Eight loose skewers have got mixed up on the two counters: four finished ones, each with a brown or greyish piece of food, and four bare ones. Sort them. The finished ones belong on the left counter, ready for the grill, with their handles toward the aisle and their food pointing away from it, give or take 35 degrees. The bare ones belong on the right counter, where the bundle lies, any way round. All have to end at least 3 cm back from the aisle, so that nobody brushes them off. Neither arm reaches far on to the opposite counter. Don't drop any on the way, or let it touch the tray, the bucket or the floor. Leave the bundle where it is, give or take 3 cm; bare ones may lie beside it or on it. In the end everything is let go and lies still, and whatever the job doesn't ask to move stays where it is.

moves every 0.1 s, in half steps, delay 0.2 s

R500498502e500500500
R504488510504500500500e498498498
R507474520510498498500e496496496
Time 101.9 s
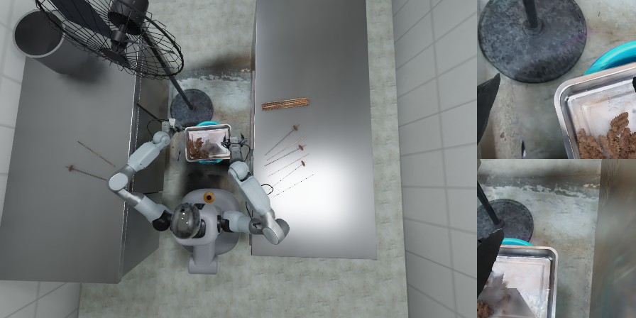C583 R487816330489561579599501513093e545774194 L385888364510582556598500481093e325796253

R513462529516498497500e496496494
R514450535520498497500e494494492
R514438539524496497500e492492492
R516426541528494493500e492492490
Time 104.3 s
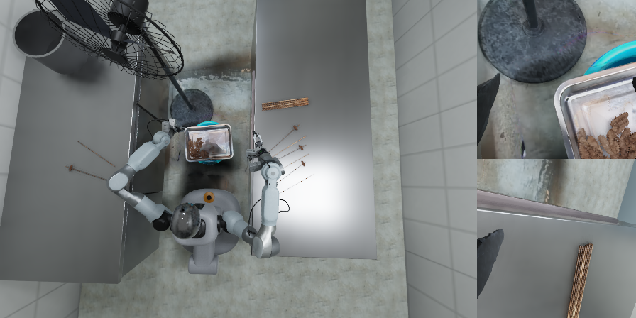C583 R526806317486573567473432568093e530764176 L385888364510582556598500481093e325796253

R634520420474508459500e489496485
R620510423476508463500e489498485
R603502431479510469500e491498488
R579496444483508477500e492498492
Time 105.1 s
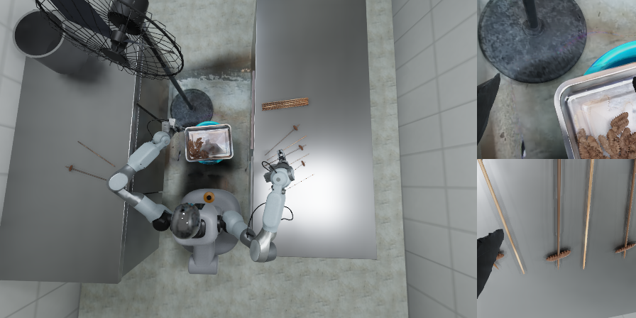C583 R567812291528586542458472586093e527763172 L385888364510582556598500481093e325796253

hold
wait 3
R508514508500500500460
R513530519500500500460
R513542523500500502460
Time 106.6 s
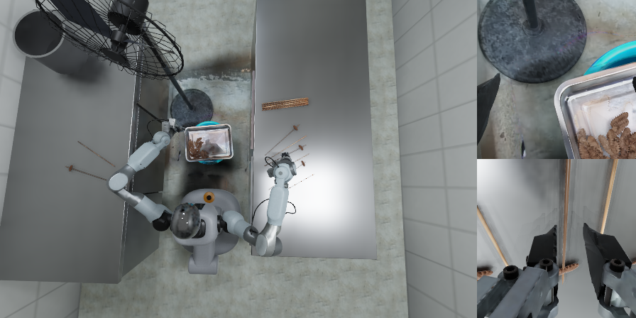C583 R572823297529586542458472586019e534766177 L385888364510582556598500481093e325796253

R498516500e516514497
R498518500e518516497
R494514502
R494510502
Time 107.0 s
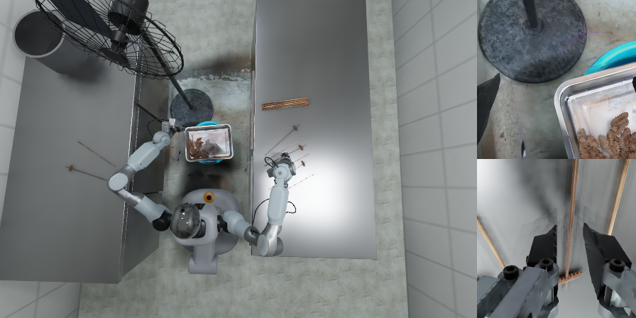C583 R573826297529586542458472586019e536767177 L385888364510582556598500481093e325796253

R494508502
R494508500
R494508500
R496508500
R496508500
R496508500
R496508500
R496508500
R496508500
R496508500
R496508500
R496508500
R496508500
R496510500
R496510500500500502482
R498510498498500502482
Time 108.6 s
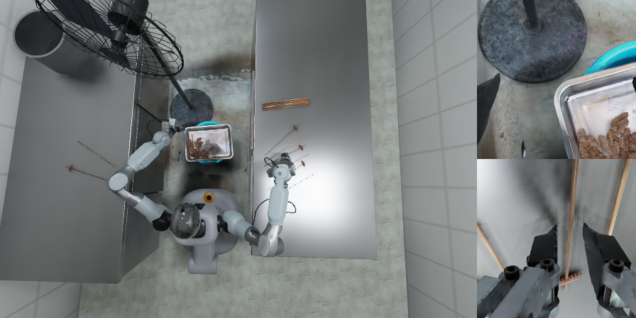C583 R573826298529586542458472586018e537768176 L385888364510582556598500481093e325796253

R500506496498500502490
Re506506498
R502486498
R502472498
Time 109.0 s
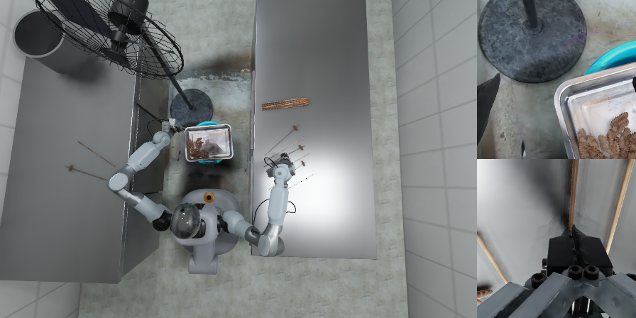C583 R572828297528586542458472586002e537768177 L385888364510582556598500481093e325796253

R502442502
R504418504
R506440504
R508474504
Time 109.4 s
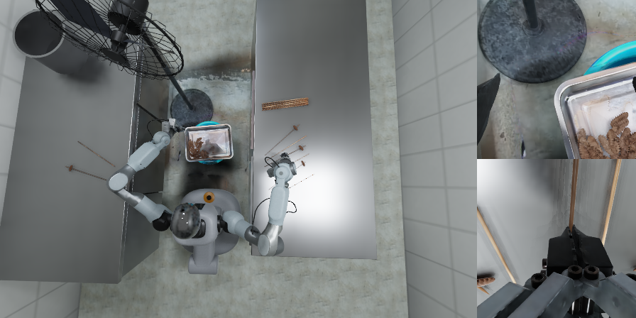C583 R571820297527587540458473587002e536768178 L385888364510582556598500481093e325796253

R504492500
R502492500
R502492500
R502492500
R502494500
R502494500
R502496500
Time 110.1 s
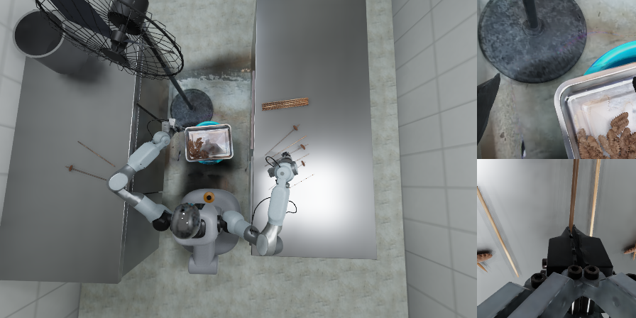C583 R572817297528587541458472587002e535767178 L385888364510582556598500481093e325796253

hold
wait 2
L502494504502500498500e500498498
L509474512508502496500e498494494
L517446527514506493500e497486488
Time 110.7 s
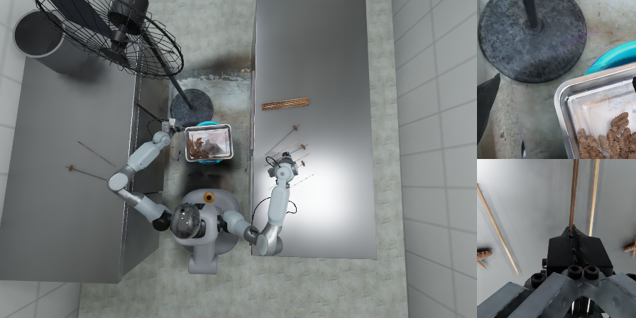C583 R572817297528587541458472586002e535767178 L385888364511582556598500481093e325795252

L526418535521510489500e495480480
L528390543529514485500e493474472
L536362544535518484500e490470463
L540342536539522484500e490470459
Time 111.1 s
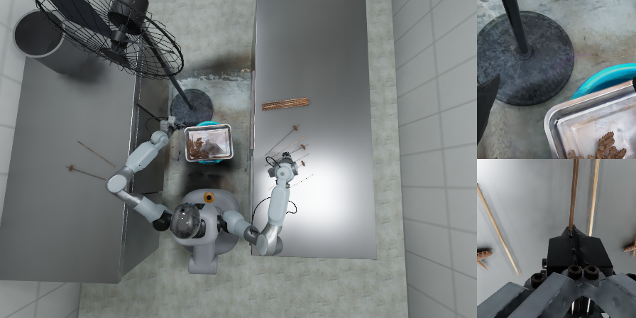C583 R572817297528587541458472586002e535767178 L390875369520574565597497474093e325792250

L547322522543528484500e488468453
L550310502547532486500e488466447
L553302478548536490500e488468445
L556306451548542494500e487470441
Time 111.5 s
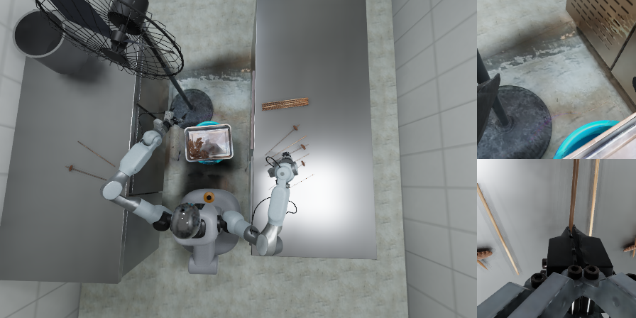C583 R572817297528587541458472586002e535767178 L402835375544544578588497452093e323785240

L555316424548544500500e487472439
L551334400546546506500e487476437
L547356380546548510500e487480437
L536382369543548516500e489484437
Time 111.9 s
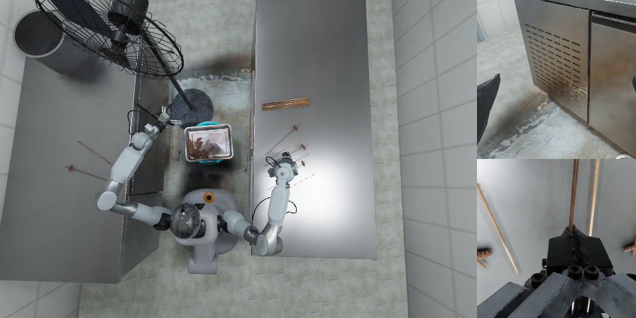C583 R572817297528587541458472586002e535767178 L415797359570518569566519427093e321779228

L526414361539546522500e489486439
L514436365537542524500e489490441
L502462372533538526500e488494445
L491484383529532527500e490498450
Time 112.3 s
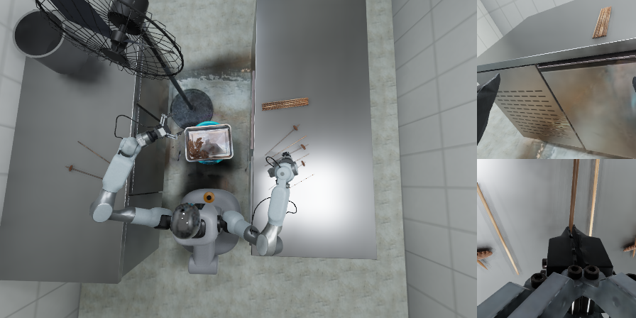C583 R572816297528587541458472586002e535767178 L422778329589513544533550420093e319776216

L485496399527528527500e490500454
L484506415521524525500e492502464
L481510435515518521500e493502470
L482508455511512515500e495502476
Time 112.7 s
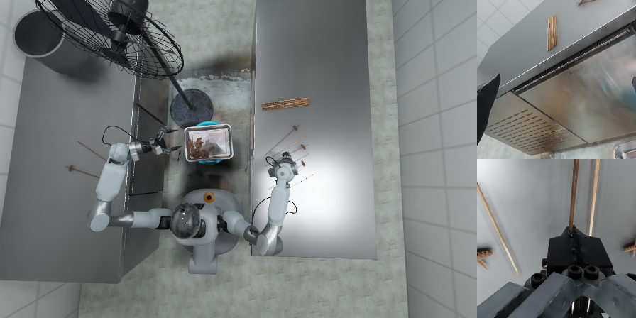C583 R572816297528587541458472586002e535767178 L420777307593525527503568427093e317775207

L487504475508506506500e495502486
L494500492e496502494
L498502498
hold
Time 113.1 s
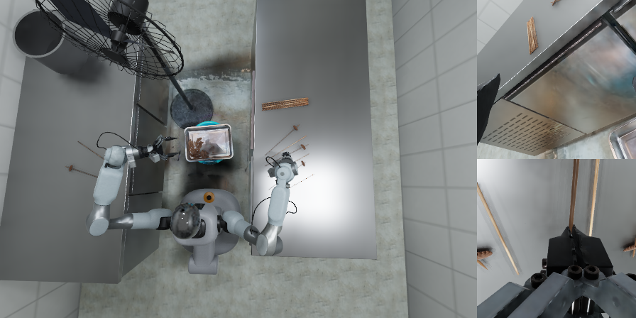C583 R572816297528587541458472586002e535766178 L418778301593530524494572431093e316775203

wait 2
R474484505 L498502498500500500489
R450466508 L500502498500500500489
R460472508 L500500500500500500492
R462476506502498502499 L500500500500500500487
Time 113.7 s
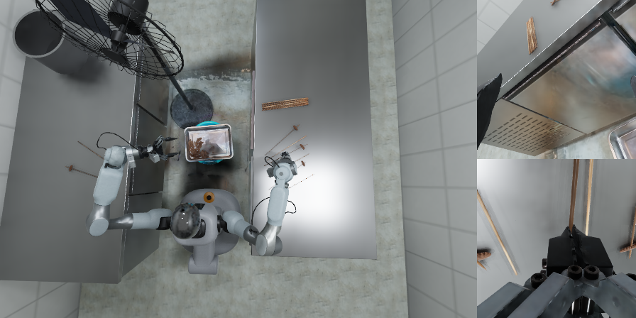C583 R567813298528587542458472586002e533765179 L418779301593530523494572431085e316775203

R450472508500498508499e464476506 L500498500500500500489
R439460511502498508499e455472512 L500498500500500500492
R468474505
R464482504502498510499 L500500500500500500489
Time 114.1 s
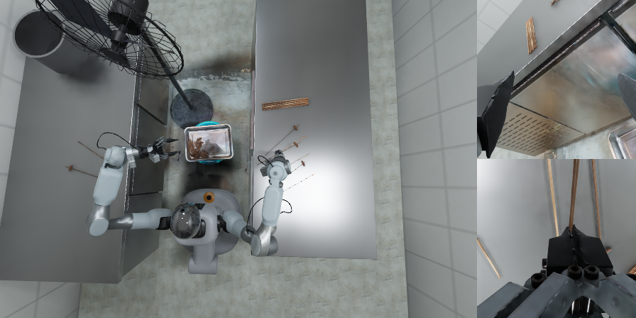C583 R557807299524587543458470585002e527761180 L418779301593530523494572431072e316775203

R444478507501496518499 L500500500500500500489
R435470513501496520499e483488513 L500500500500500500492
R457480510501498514499e479488511
R460484508501498514499 L500500500500500500489
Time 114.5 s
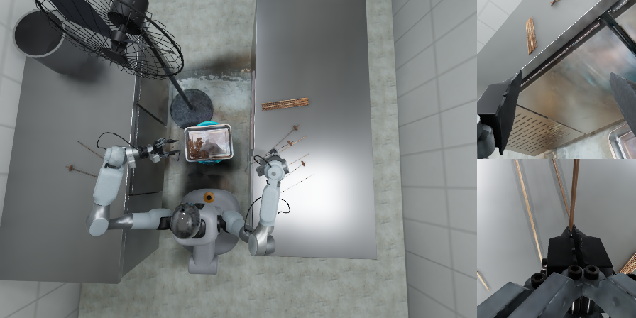C583 R547803300515589544459465584002e525760181 L418779301593530523494572431063e316775203

R444488507501496520499 L500500500500500500489
R433484511503494522499 L500500500500500500492
R456490508501496514499
R456494508501496514499 L500500500500500500489
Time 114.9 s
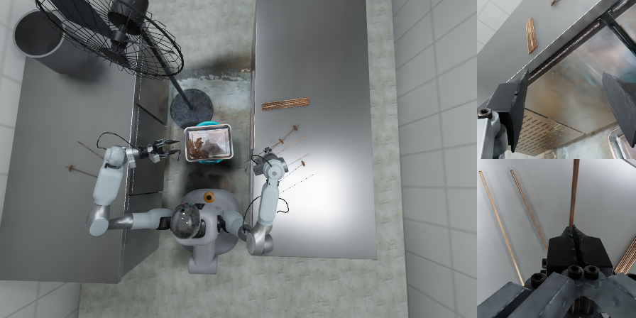C583 R534798302500589546461458582002e523758183 L418779301593530523494572431052e316775203

R436496509501496522499 L500500500500500500489
R429496511503494524499e496498504 L500500500500500500492
R454500508501496516499e492496502
R456504506499498514499 L500500500500500500489
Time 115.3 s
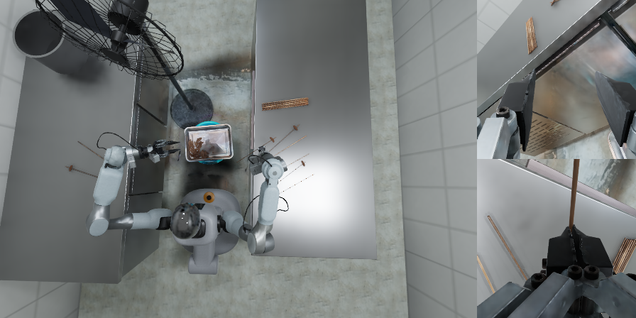C583 R524797304488587547464452580002e524759183 L418779301593530523494572431042e316775203

R438504507501496520499 L500500500500500500490
R428504509501494522499 L500500500500500500493
R450506506499496516499
R450504508499496516499
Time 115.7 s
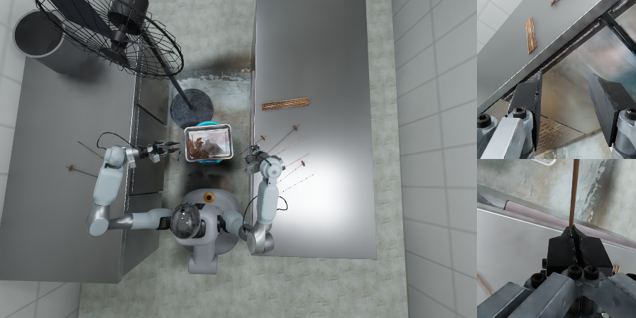C583 R510796306473584548469446578002e524759184 L418779301593530523494572431032e316775203

R436504509501494522499
R428506509501492522499
R450508504499496516499
R448506506499496516499
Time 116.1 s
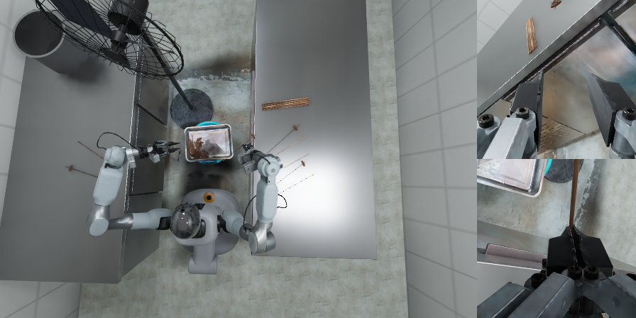C583 R498795308460578548474440576002e526760185 L418779301593530523494572431031e316775203

R436502507501494520499
R428504509501494522499
R450508504499496516499
R450508504499496516499
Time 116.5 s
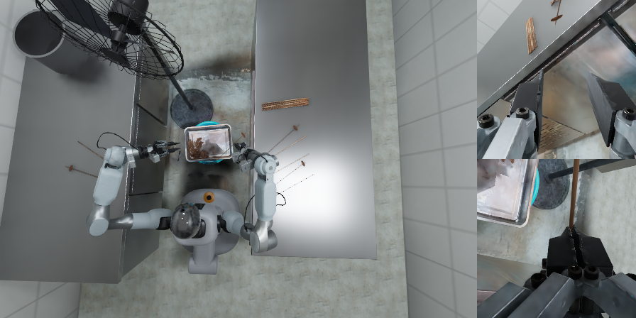C583 R487795309450572547479437574002e527761186 L418779301593530523494572431031e316775203

R434504507501494522499
R426506507499494524499
R450508504499496516499e500498510
R450508504499496514499
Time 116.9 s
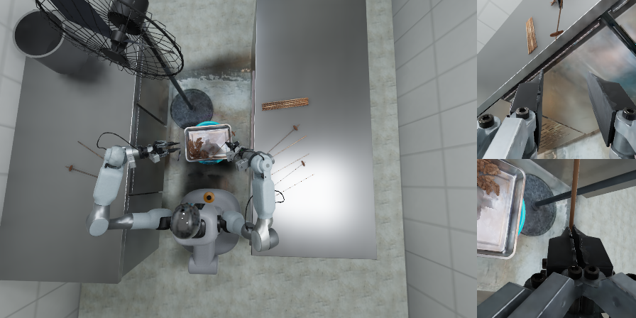C583 R475794311439564547485433573002e529762187 L418779301593530523494572431031e316775203

R438504507499494520499
R428508507499492522499
R450508504499496516499
R448508504499496516499
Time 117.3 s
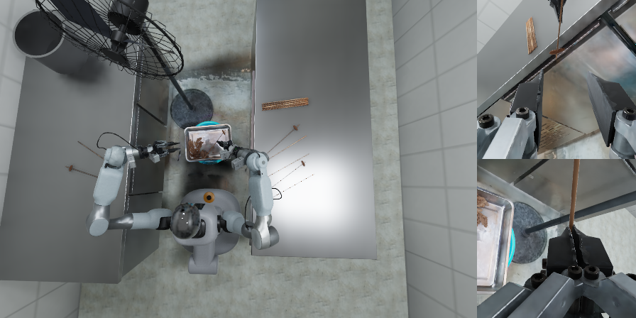C583 R461794313428553545493430571002e530762190 L418779301593530523494572431031e316775203

R436502507501494520499
R426508505501492522499
R450508502499494516499
R450510502497496512499
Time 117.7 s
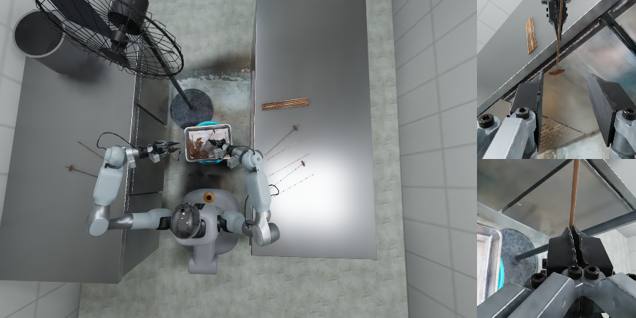C583 R448793315420541543500428570002e531762194 L418779301593530523494572431031e316775203

R440502507499496514499
R438506503500496510499e501502530
R452508504500498508499e505504526
R472506499498498506499
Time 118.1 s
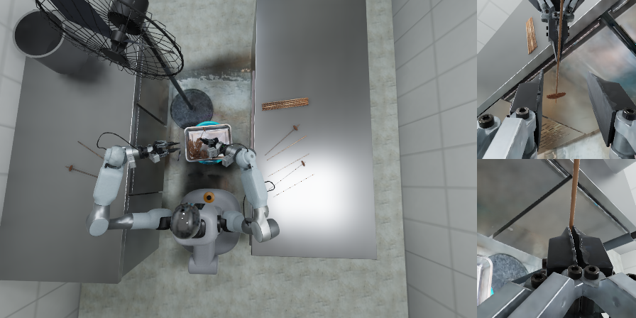C583 R438793316416534541505428569002e530762198 L418779301593530523494572431031e316775203

R478508501
R476502503500498502499
R474504503
R480504503
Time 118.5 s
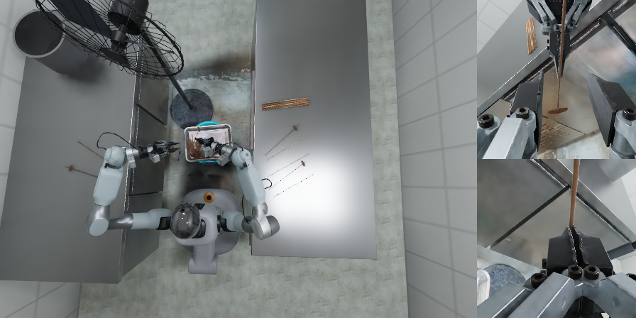C583 R433793316414532540506428570002e530762201 L418779301593530523494572431031e316775203

R482504501
R484504501498500502499e504504510
R486504501e506504510
R486504501
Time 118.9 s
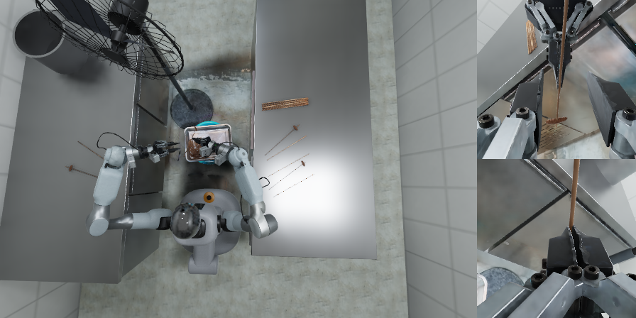C583 R428793317414531540506428569002e528761203 L418779301593530523494572431031e316775203

R488504501
R494504502
R500504502
hold
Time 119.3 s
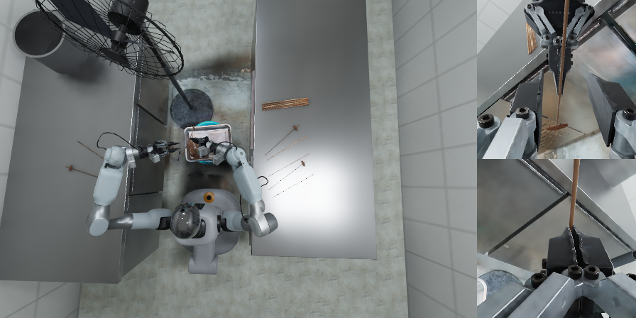C583 R426793317414531539506428569002e528761204 L418779301593530523494572431031e316775203

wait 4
L518506505500500500494
L534510508500500500494
L540516506500500502495
L530514501
L524512501500502502491
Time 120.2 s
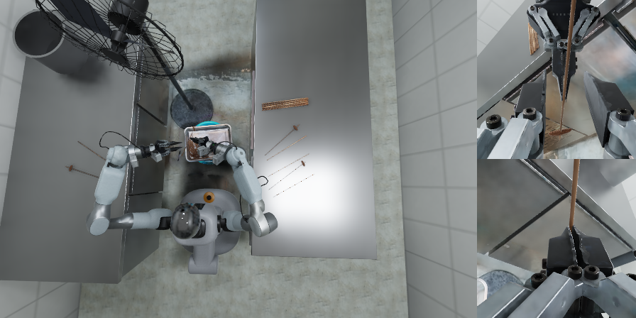C583 R426793317414531540506429570002e528761204 L422779303593529524495573431026e318774204

L522512503500502502494
L520510503498500502494
L518508501
L518508501
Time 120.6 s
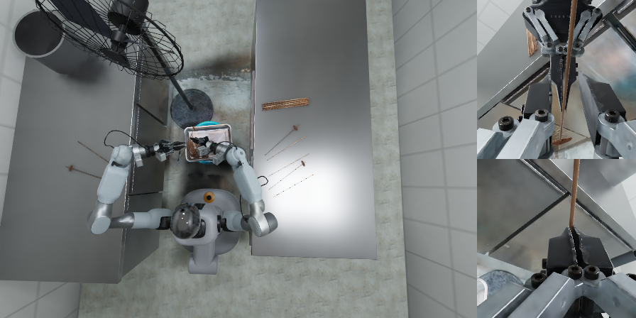C583 R426793317414531540506429570002e528761204 L426781303593530524494572431019e320772206

L518510503
L518510503
L512508499500502500494
L508504498500502500494
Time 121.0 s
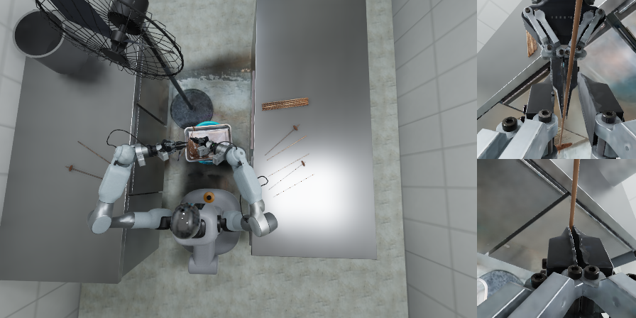C583 R426794317414531540506429570002e528761204 L428782304592530524495572431017e321771206

L504504498500500502491
L504502498500500502493
L504502500500500500495
L504504500
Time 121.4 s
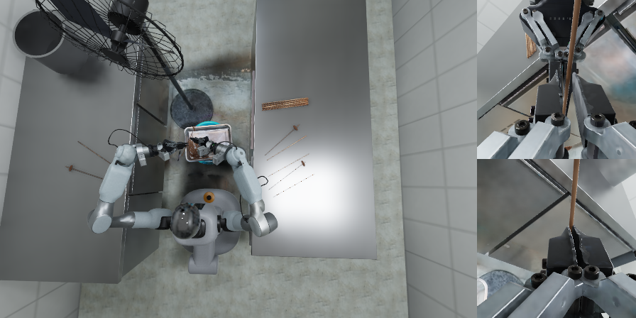C583 R426793317414531540506429570002e528761204 L429782304593530523494572431007e321771207

hold
hold
hold
hold
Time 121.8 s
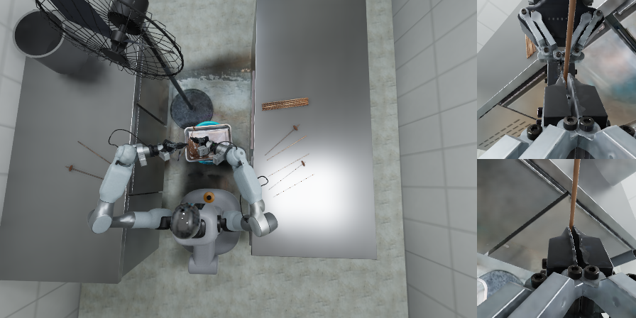C583 R426794317414531540507429570002e528761204 L429782304593530523494572431002e321771207

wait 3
R498500498500500502514
R498500498500500502514
R498498500500500500511
R502496502
R502496504
hold
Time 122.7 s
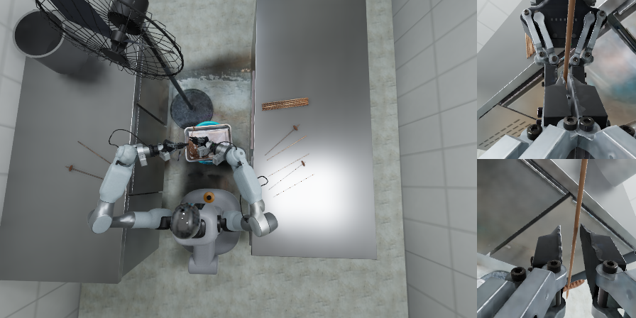C583 R426794317413531539506429570014e529762204 L429782304593530523494572431002e321771207

hold
R522496495 L474500501
R543492488 L448500500
R558496491 L428502509502498502500
R560504495500500496500 L425508515502498506500
R558506497500502494500 L431508515502498506500
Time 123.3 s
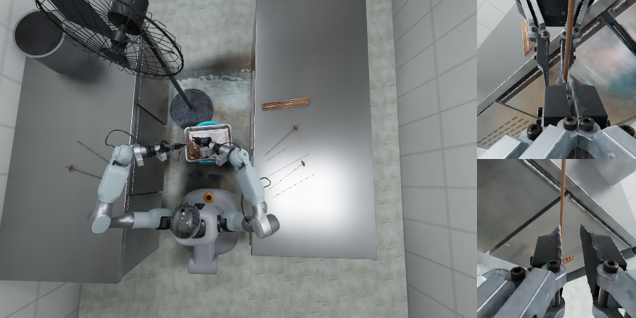C583 R431793316414531540507429570015e531763202 L423784303592531523493572431002e319773206

R560502499502504490505 L429508517504496510500
R566506499501504484505 L425512517505494516500
R570506503501504484500 L427510519507494518500
R572506503503506480500 L427510517507492522500
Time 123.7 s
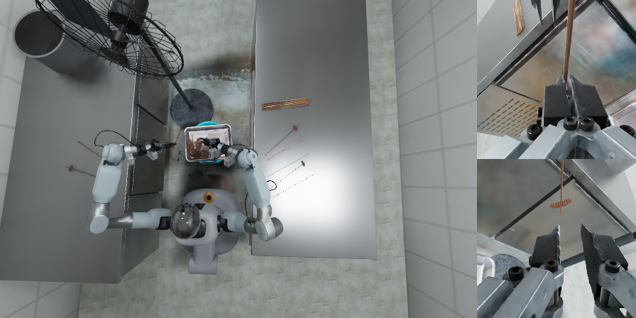C583 R444795315416537541503428570017e535765198 L409787306589539524487572432002e316775204

R574508503503506476500 L427512517507492524500
R560504503501506480500 L443508513505494522500
R562506505501506480500 L441510515505492522500
R570510503501506476500 L433514517507490524500
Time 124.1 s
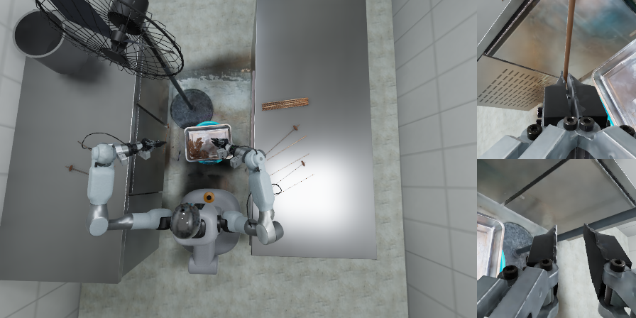C583 R458797315424548544494428569019e536765194 L395791308580552530478572435002e317774202

R560506505503506478500 L439510513505490520500
R558506505503504478506 L441512511505490522500
R566510503501504476506 L433514515505488524500
R562508505501506480500 L439512513505490520500
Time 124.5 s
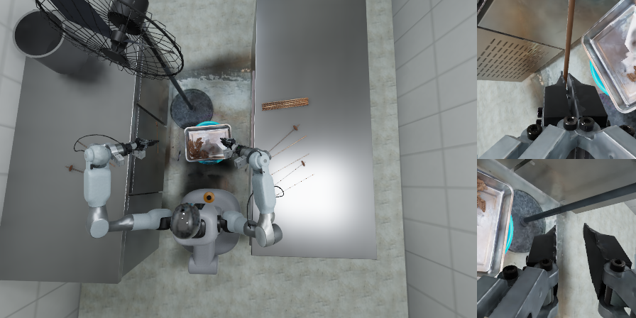C583 R472799315436561547484430569021e534764191 L381795311566565537468570436002e319772200

R560506503501506480500 L439512513503490520500
R566510501501504476500 L433516513503486522500
R562508503503504478500e500500494 L437512513503486520500
R560508503503506478500e502502494 L439512511501486520500
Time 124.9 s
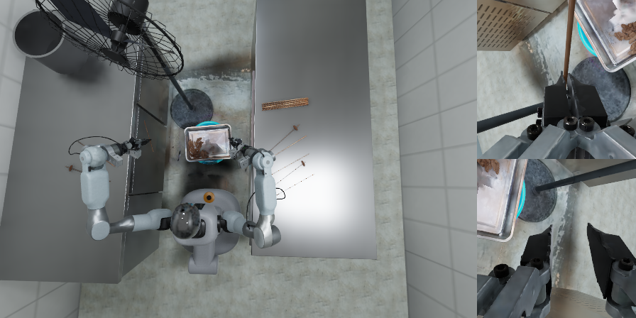C583 R486802316448570549475433570025e532763190 L368798314551573544462566435002e321770197

R564508501501506478500 L433516513501484522500
R558506501501504480500 L437512513501486520500
R562508503501504478505 L437514513499486518500
R566510503501506476505 L431516515497482520500
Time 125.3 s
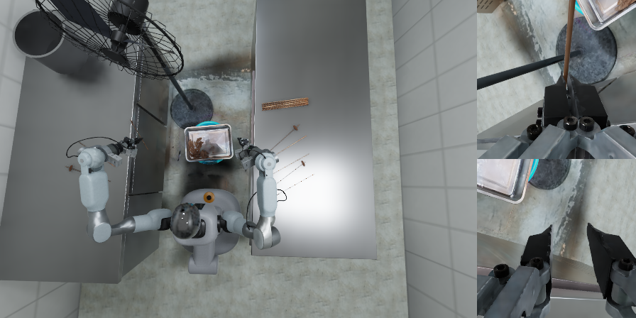C583 R498804316462576552467436570025e531762188 L355802316535580549459560431002e325767195

R560508501501506478500 L435516513497482518500e534476500
R560508501501504478500e504504496 L437514513497484518500e538474504
R566510503501504476500e508506498 L429516513495482520500
R556508503501504482500 L437514513495482518500
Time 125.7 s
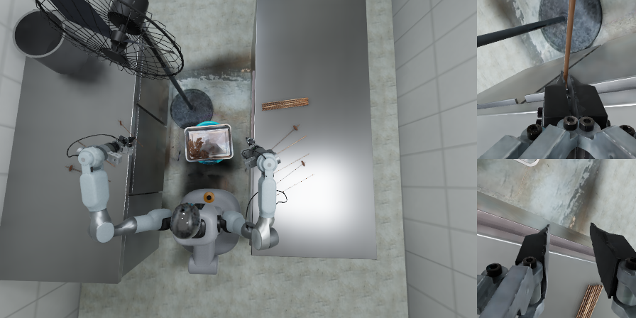C583 R512806317478582553459442571029e529762188 L342805319518585550460553425002e330764196

R558510501501506480500 L439514513493482516500
R568512501501506476500 L433514513491480518500
R556512499501504480500 L437512511493482516500e541480528
R556512499499504480506e510506498 L439510511493482516500e545480532
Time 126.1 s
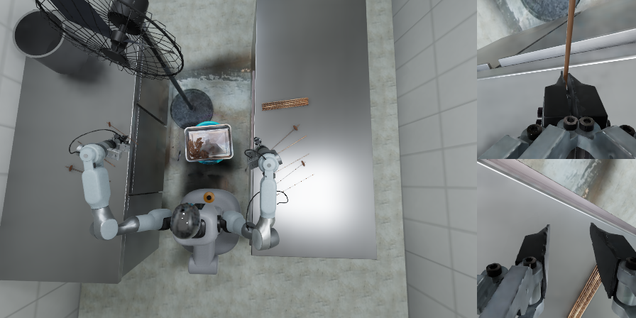C583 R526808318493583555453449572029e530762187 L329808321500588547464543418002e336760200

R566514499499504476506e512508499 L431512513489480518500
R554512502501504480500 L439512511489482516500
R554514500501504480500 L441510511491484516500
R564514501501506476500 L435510511489482518500
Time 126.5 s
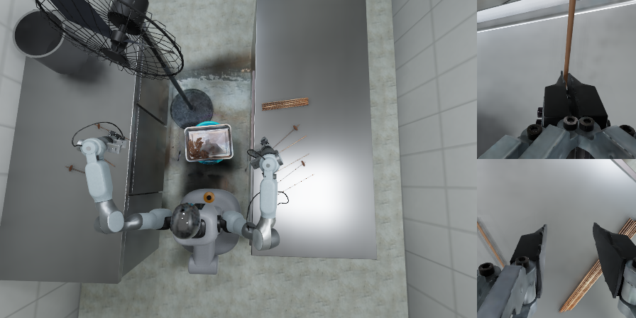C583 R538810318508583555448456573034e530762187 L317811323484590540470534411002e343757208

R558514499499506480500 L441512511489482516500e542494556
R554514498499504484500e516510503 L439510513489484514500e539498560
R562514501499502486500e524514503 L431510513489484516500
R558518501499502488500 L429512511489484516500
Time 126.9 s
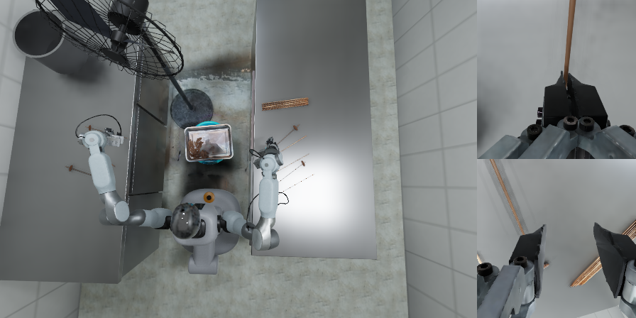C583 R552811318523580556445464575035e531762187 L305814325470591530477523406002e348757218

R552512500500502492505 L433516513491488512500
R544512500500500498505 L437518513496492508500
R540510500500500498500 L444520509496494504500
R526504501 L460514506e501512528
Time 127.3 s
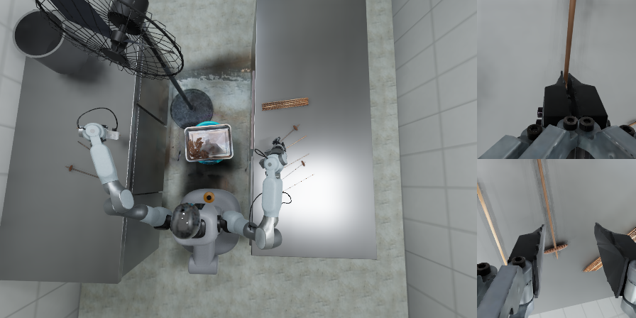C583 R562814318528579555443467575038e534765187 L292817328460589521483515403002e350760228

R510502500 L470518505e505506518
Re512510503 L474516503
Re514510503 L480518503
L482520503
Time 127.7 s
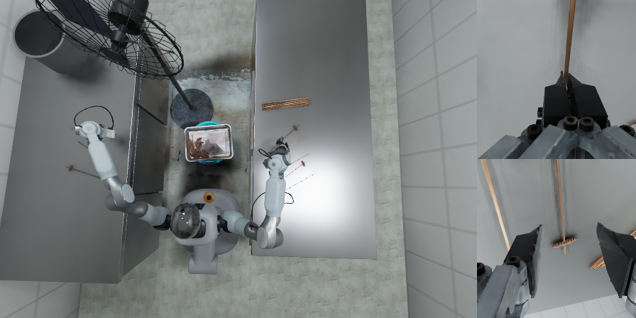C583 R566815318529578555443467576039e536766187 L286821329459589519484514402002e349762233

L484518501
L490516500
L494516498
L494522496
